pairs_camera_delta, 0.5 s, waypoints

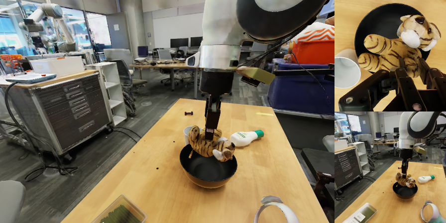R 116 59 397, -2 95 32, -25 31 -92, 20. Camera 394, -5 -90 -43

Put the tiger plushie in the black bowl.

position x=-16 y=+6 z=+4 rotation rx=+0.6 ry=-0.1 rz=+1.2 grip=-20
